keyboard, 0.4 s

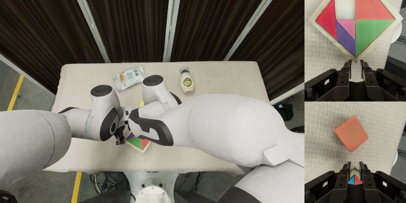R 18 796 193, 7 95 -30, 19 -30 -93, 17. L -153 797 158, 5 96 -29, 18 -30 -94, 17. Camera 866, -1 92 40, 100 1 0

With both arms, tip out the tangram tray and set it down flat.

R> a4 r9 s2 k6 e1 l1 L> a4 r9 w2 k6 e1 l1 x1
